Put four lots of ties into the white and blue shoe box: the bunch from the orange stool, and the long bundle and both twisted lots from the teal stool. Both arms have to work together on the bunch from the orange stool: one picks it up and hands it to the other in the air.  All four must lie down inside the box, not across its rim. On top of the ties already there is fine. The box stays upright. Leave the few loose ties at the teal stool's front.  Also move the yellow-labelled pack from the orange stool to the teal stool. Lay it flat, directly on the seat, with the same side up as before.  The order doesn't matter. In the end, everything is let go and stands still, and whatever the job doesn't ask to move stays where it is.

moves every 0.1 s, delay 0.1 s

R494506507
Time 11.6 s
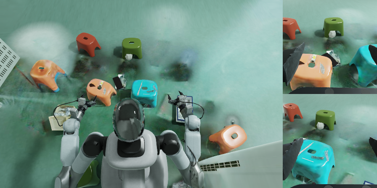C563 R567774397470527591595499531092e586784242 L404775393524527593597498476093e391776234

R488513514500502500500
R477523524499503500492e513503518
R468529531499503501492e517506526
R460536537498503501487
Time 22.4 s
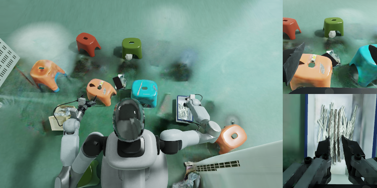C563 R622880410503594535600500492017e620760308 L404775393524527593597498476093e391776234

R501531498
R502539497500502500500
R503546497
R504550496e478524520
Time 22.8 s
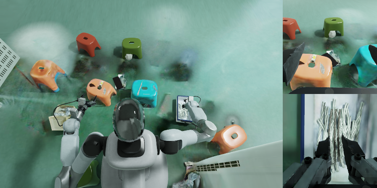C563 R621891411503593536600501491017e615766311 L404775393524527593597498476093e391776234

R505544496e479521520
R506535498499502499500
R506522499
R504514499
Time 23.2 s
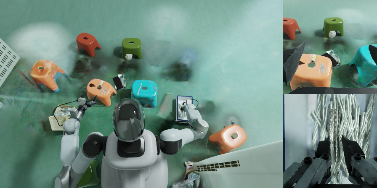C563 R621907410503594535599501489017e608774317 L404775393524527593597498476093e391776234

R505506500500500499514
R503503501500500499512
R501501501500500500509
R501500501
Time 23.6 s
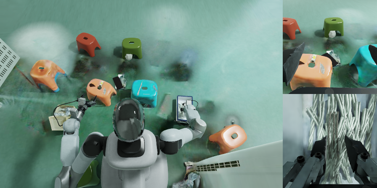C563 R622910409504594535599500489027e605776319 L404775393524527593597498476093e391776234

hold
hold
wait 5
R499489501
R498478501
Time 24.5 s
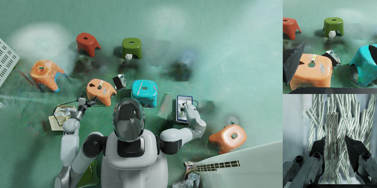C563 R622910410504594535599500489028e606775318 L404775393524527593597498476093e391776234

R494461503
R488451504
R478444511501496501500
R469444516501493501500
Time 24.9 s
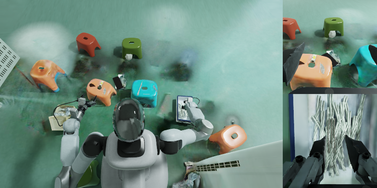C563 R622894410505594534599499489028e614767313 L404775393524527593597498476093e391776234

R458447522501490500500
R452449528501488500500
R447453529501487501500e503483516
R448455530501487500500e503471527
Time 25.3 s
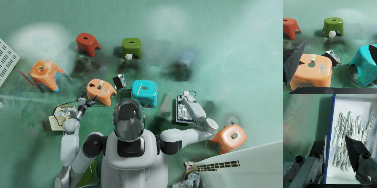C563 R606875418500594534600499502028e618759314 L404775393524527593597498476093e391776234

R449460529501487499500
R448463529501486499500
R445471529500486499500
R443476531500486499500e483471547
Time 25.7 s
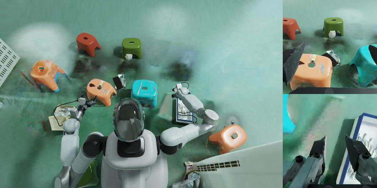C563 R586859430494594535598499519028e617748327 L404775393524527593597498476093e391776234

R441484532500487499506
R444488533500487498506
R446496530500489499507
R450500529500490499500
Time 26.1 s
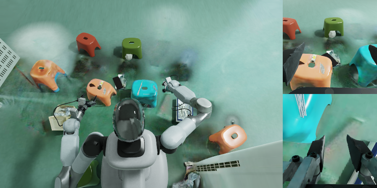C563 R561853442488594533593498537033e607741344 L404775393524527593597498476093e391776234

R463509522500494499500
R471512519500496499500
R484515512e477497519
R490515506e482494516
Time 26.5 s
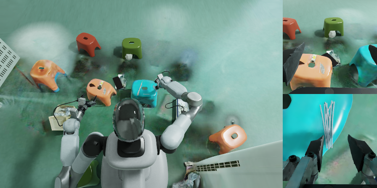C563 R545856450486594532589498545035e596742355 L404775393524527593597498476093e391776234

R500508503
R501502501
hold
hold
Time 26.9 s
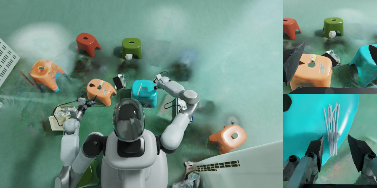C563 R544859451486594532589497545035e591741359 L404775393524527593597498476093e391776234

hold
R499503501500499500500
R497505502
R498504501
R498506499500498500500e492490508
R499508500e490488510
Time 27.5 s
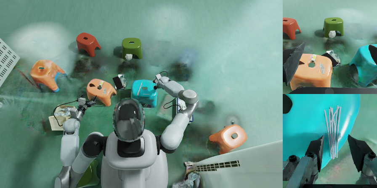C563 R543860452486594532589498546035e590741360 L404775393524527593597498476093e391776234

R502507501
R502505501
R501506500
R500508498e492495506
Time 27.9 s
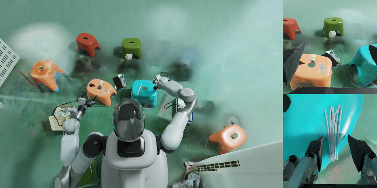C563 R543862453486594532588497547035e587738362 L404775393524527593597498476093e391776234

R500509498e491494507
R500500500500500500500
R500500500
hold
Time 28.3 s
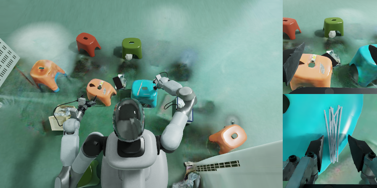C563 R543862453485593532588498547035e586736363 L404775393524527593597498476093e391776234

hold
R500502499500500500494
R500503499500500500494
R500503499499500500488
R500503498499500500488
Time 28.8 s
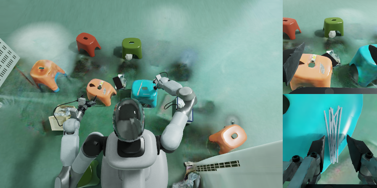C563 R543862453485593533588498547030e585736363 L404775393524527593597498476093e391776234

R501503499500500499488e493493505
R501503498500500499488e492491506
R502503498500499499489
R502503498500499499490
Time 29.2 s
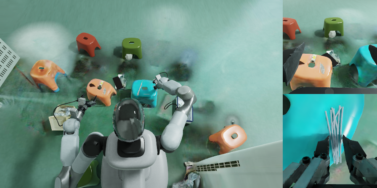C563 R542863453485593533588498547019e584734365 L404775393524527593597498476093e391776234

R502486498499500499494
R502469498499500499494
R499473502501500501494
R496489501501499501504e500489501
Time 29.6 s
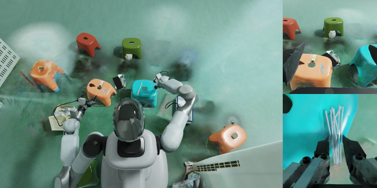C563 R544856453486594532588497547019e585730364 L404775393524527593597498476093e391776234

R497502496e496496502
hold
hold
hold
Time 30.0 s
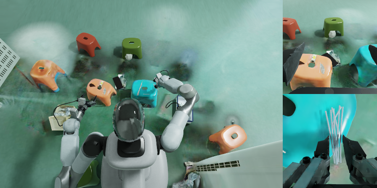C563 R543855453485593532588498547019e586727364 L404775393524527593597498476093e390776234

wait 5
R509498495500502500500 L500509505498499500500
R519497490500505500500 L501518510497499500500
R535495482500508500500 L502532518494499500500e477494518
R543494476500510501500 L502542524493498500500e471493525
R552498471499512501500 L503552529491497501500
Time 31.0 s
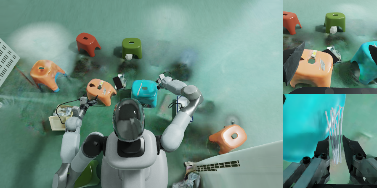C563 R552853448487593534592498540019e593725359 L404784398522532592598497478093e385776239

R556502468499512501500e534492470 L503558531489496500500
R557510467499513500500 L503559533489497500500e477506545
R557517467500513500500 L502559533490497500500e479503547
R554525468500513501500 L500561533490497501495
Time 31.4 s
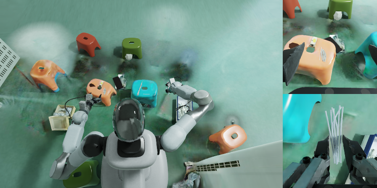C563 R575855437493593536597499523019e606723348 L406806411517545588599494484093e377778255

R555531466499513501500 L502561532489496500495
R556533466498513500500 L501560533489496500495e501515549
R558532468499514500500 L502560533490496500490e502513550
R559532468499514500500e515521475 L499560533489496501490
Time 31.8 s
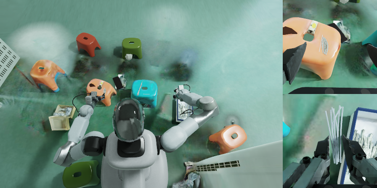C563 R596866426498593536600501506019e613728339 L407829424513557581599492490087e376784274

R560532467499514500500e514523475 L501561533489496500490
R556532471500514500500 L501557532491497500490
R553533474500513500500 L499555530492497501490e513507546
R543540478499509500500 L499545526494497501490e509501540
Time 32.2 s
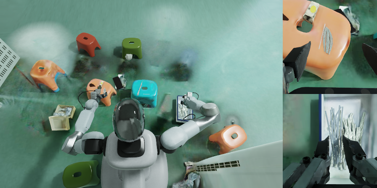C563 R617878414503593536599502487019e617736332 L408852437510567574599491495075e382791292

R536545482499507499500 L498537523496498501490
R520551490500504499500e484543507 L499526515498499500490
R513554495e478551507 L499518510499500500490
R508549497 L499509505499500500490e497495510
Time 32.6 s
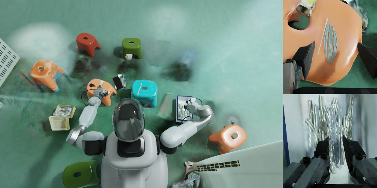C563 R627897409505593535598502479019e612748334 L407865445508570571600492497062e385791304

R509541498 L500503503499500500490e494493507
R509526500 L498500501500500501490
R508517499 L498500501500500500490
R507507500500501499514 L499501500500500500490
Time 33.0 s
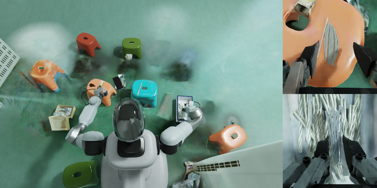C563 R627911408506594535598502479019e604763337 L408866446508571570600491497050e384790306

R505504499499501499512 L499500500500500500493
R503501499500501499509 Le493493503
R502501499 Le493493503
R501501498 L498499500
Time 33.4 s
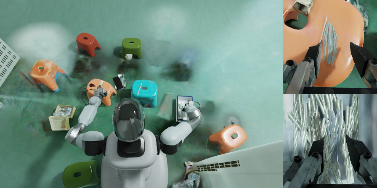C563 R629912409507593535598501479030e602765337 L408866446508571570600491497042e383789307

R501501498
R501501498
R501501498
R501500498
R501500499
hold
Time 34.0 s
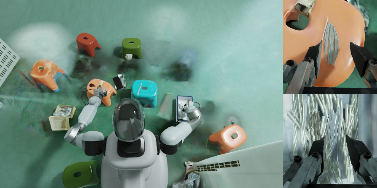C563 R629913408507593535598501478030e602765337 L408866446508571570600491497042e383788307

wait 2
L499503499500501500500
L499505498500503500500
L498507498
L497506499500502501500
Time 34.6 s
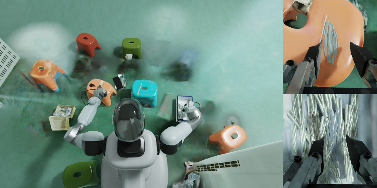C563 R629913408507593535598501478030e602765337 L408867446510571570599491495042e382788307

L499505500e496495504
L499506501e496495505
L498506501
L499506500
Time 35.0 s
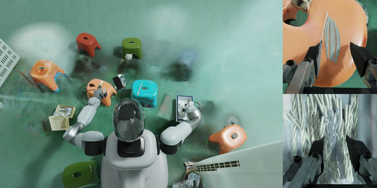C563 R629913408507593535598501478030e602765337 L407869446511570570599492493042e381787308

L500507500
L500500500
L500500500500500500500
hold
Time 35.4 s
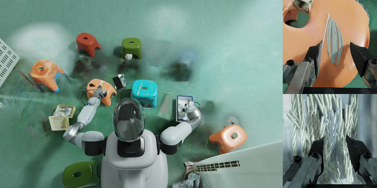C563 R629913408507593535598501478030e602765337 L407869446510570571599492493042e381787309

hold
L500503499500500500494
L500504499500500500494
L501504499500500500488
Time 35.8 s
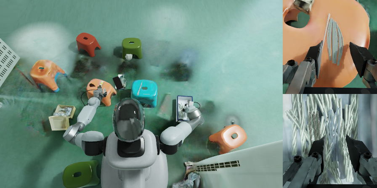C563 R629913408507593535598501478030e602765337 L406870447510570571599492494039e381787309

L502503499499500500488
L503503499499500500488
L503503499499501500488
L503503499500501499488
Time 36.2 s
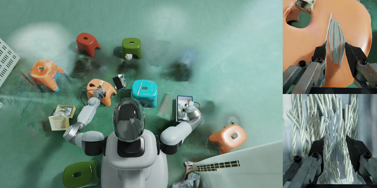C563 R629913408507593535598501478030e602765337 L406870447510570571600492494025e381787309

L502504499500500499489
L501486498499500500489e491492500
L501469498499500500494e484486498
L501472502501501500494
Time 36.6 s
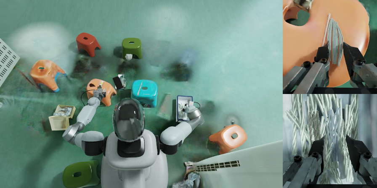C563 R629913408507593535598501478030e602765337 L406868445510571570599492494021e380786308

L504487503501501500494
L503500500500500500504
L502500500
L502499500
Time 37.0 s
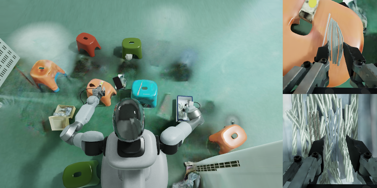C563 R629913408507593535598501478030e602765337 L406862446510570571599492494021e377783308

L503500500
L502500500
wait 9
R499489500499500501500 L506493499501504501500
R498478500 L512486497503509503500
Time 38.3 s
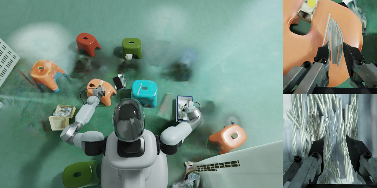C563 R629912408507594535598501478030e603764337 L407862446511570571599492493021e377783308

R496458503498500500500 L521478493505515505500
R490448502497499501500 L529473490506519506500
R477443507500494501500 L542470487508524508500
R469444508501491501500e527460475 L550468485510527509500
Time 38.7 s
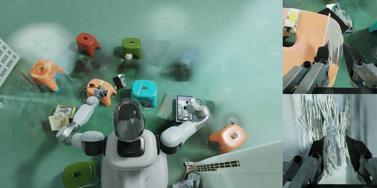C563 R628896409507594532598499479030e612750334 L417854443522566572596500470021e372778306

R453451510503485500500e521471475 L555470482509528508500
R444454518507481500500 L554471482509528508500
R434460520508478499500 L553471483510528509500
R435462519509477498500 L554472482510528509500
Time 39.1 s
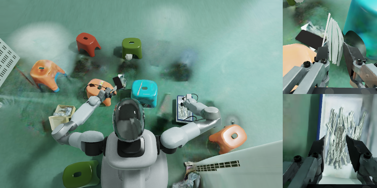C563 R612877414502592538600497501030e620738327 L439842437542560568576517437021e367771308

R435464517508476498500 L554472482509527509500
R437464516508476498500e504494493 L553472483509527509500
R437463518508476498500e503497495 L553471483509528509500
R437463518509476498500 L554471483509528508500e509500522
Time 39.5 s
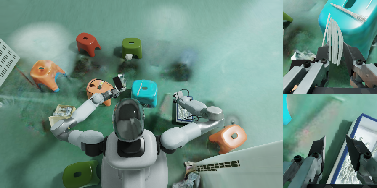C563 R588863421491588548594491534030e621733325 L461831429559559555543535417021e367767314

R436463515509476497500 L549474485509525507500e512502521
R436461513509476498500 L543477487508521506500
R435462505508476498500 L531483491506516505500
R438463501508476497500e500498501 L524487493504512504500
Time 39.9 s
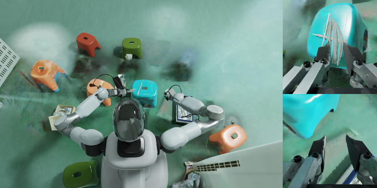C563 R563848426478582553576481562030e621731326 L481821423569560540509547412021e371767323

R436463494508476497505e500500499 L510495497502506503500
R435462491508476498505 L503498500
R436462488508476498506
R436460490509476497500
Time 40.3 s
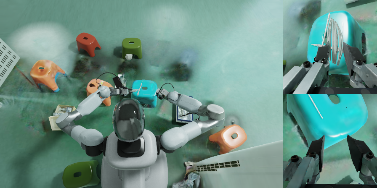C563 R539834424464577552550470581034e621729328 L485819422571561536501550413021e372766326

R436462488509476497500
R436462488508475497500e493498514
R439466490508477497505e490501517
R441468494508479498500
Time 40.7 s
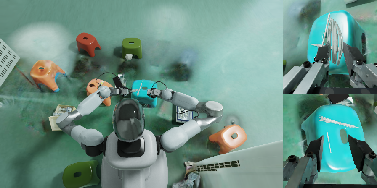C563 R515819420450574546519458588037e617727333 L485819422571561536501550413021e372766326

R449482496506483498500
R457489503505487499500
R473502506502493499500
R484507508e489510513
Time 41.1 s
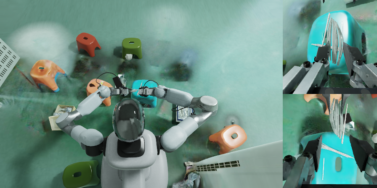C563 R495813418442572540499451587041e611727342 L485819422571561536501550413021e372766326

R494506506e496510505
R498503501
hold
hold
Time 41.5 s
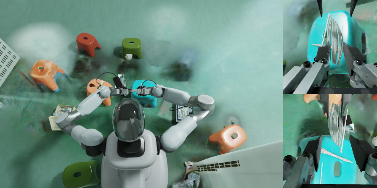C563 R492815420442572539498451587041e609729345 L485819422571561536501550413021e372766326

hold
R497505503
R493509506
R490512507
R491511507
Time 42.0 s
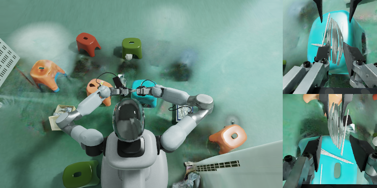C563 R491817421443572539498451587041e607730347 L485819422571561536501550413021e372766326

R493509505500500500495
R495506504501500500495
R497504502501500500475
R499503500500500500477
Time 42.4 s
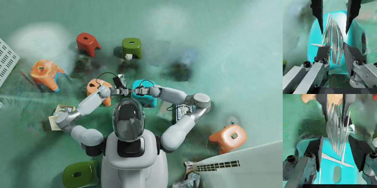C563 R488820423443571540498450587035e605732349 L485819422570561536501550413021e372766326

R500501500500500500483
R500500500500500500494
R500500500500500500494
R500500500500500500494
R500500500500500500505 L499500500500500500524
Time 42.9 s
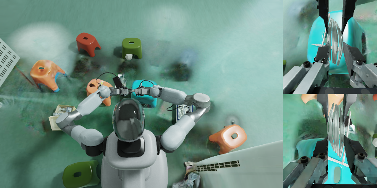C563 R488820423442571540498450587022e604732349 L485819422570561536501550413021e372766326

L499499499500500500524
R510503501499503501500 L492497499500498499520
R521505502497507501500 L486495499499497499507
R538512503495512502500 L474499504497493498500
